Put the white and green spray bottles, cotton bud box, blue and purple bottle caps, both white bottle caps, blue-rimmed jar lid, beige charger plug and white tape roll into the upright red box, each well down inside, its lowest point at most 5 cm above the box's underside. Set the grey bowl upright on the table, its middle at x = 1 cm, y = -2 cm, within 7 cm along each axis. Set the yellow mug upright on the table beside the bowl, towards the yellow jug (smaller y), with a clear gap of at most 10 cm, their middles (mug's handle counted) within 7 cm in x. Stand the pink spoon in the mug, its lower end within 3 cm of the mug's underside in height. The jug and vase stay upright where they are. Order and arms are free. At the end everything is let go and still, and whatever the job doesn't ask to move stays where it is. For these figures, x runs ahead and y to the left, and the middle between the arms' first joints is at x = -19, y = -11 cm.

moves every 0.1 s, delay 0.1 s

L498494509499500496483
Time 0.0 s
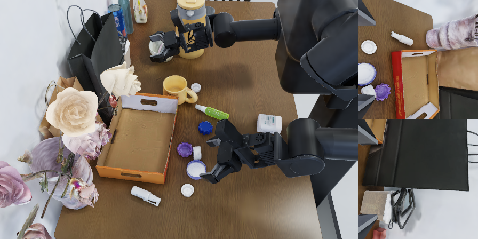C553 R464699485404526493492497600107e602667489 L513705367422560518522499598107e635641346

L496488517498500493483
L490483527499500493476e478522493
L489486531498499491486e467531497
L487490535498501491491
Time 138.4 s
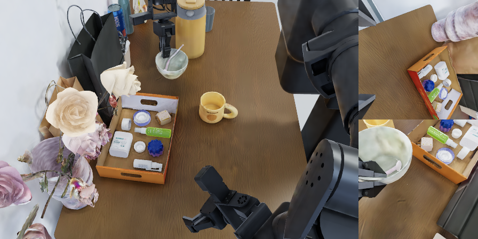C553 R484706484502594466450531581008e542618534 L509705335445571543561499579106e558588289

R509493460497497500493
R510493460498497500493
R510493461498497500493
R510494460497497500493
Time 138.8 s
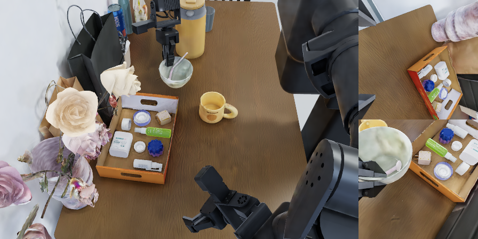C553 R488704468503594466447530579008e540621531 L509705335445571543561499579106e558588289

R510495461498497500493
R511495460498496500493
R511494460497496499493
R512496461498496499493
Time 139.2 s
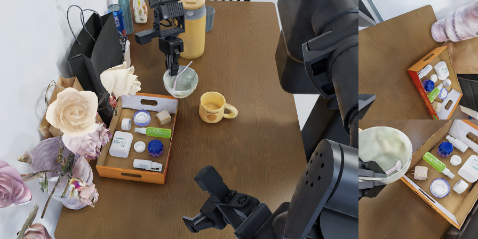C553 R493703454505594466443531576008e536625526 L509705335445571543561499579106e558588289

R511497462498496500493
R513497460498495499493
R513498461498494499493
R513499461498493499493
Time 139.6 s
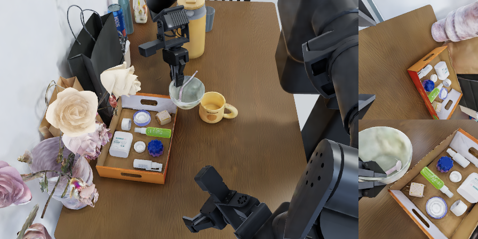C553 R498704440507594466438531572008e532628520 L509705335445571543561499579106e558588289

R512499463498493500493
R512501463498492500493
R512503463498492499493
R513505464498490499493
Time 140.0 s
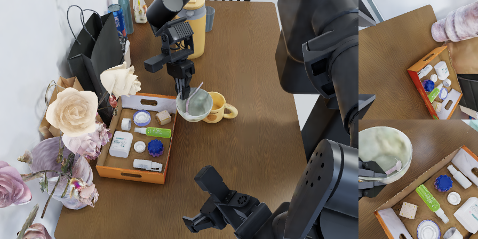C553 R502705428510594467432531566008e528631512 L509705335445571543561499579106e558588289

R513507465499488499493
R513510467499486499493
R514512467498485499493e485497468
R514515471499484500493e485495468
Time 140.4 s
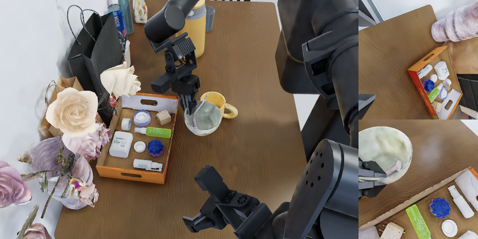C553 R509712414518593469420532550007e523633498 L509705335445571543561499579106e558588289

R513518474500482500493
R507510483499489499493
R506509486499492499493
R505513487499491500493
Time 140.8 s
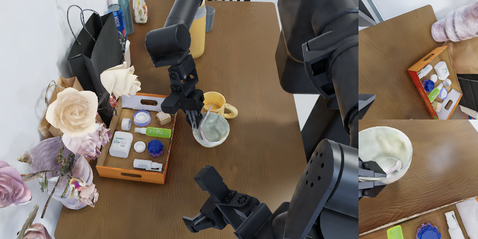C553 R512718408523594473412531535007e520632488 L509705335445571543561499579106e558588289

R509512484499490499493
R505506490499495499493
R501505494500497500493
R501507495
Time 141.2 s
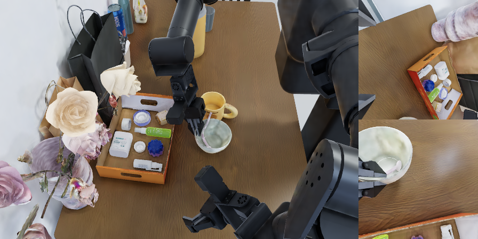C553 R515723404525594476409531526007e519632483 L509705335445571543561499579106e558588289

R503507494499498499493
R503506495
R504505495499498498493
R503504495499498498493
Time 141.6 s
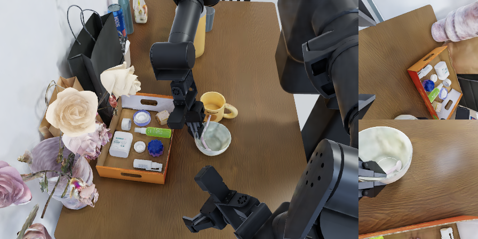C553 R515727403526594476408531523007e519633480 L509705335445571543561499579106e558588289

R502504495
R501504496499499499493
R501503498499499500523
R501502500500499500523
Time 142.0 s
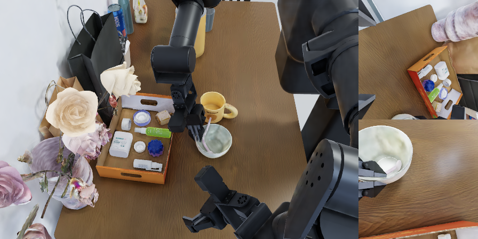C553 R515729402526594476408531521011e519633479 L509705335445571543561499579106e558588289

R502499498500500499518
R502498497499500499505
R501498498
R501498498
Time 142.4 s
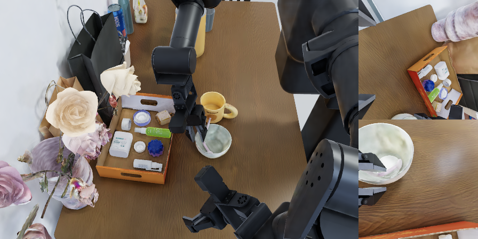C553 R516729402527593476408532521029e519633478 L509705335445571543561499579106e558588289

R501498498
R501499498
R501499499
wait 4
R496483505497501503500
R491467510494502507500
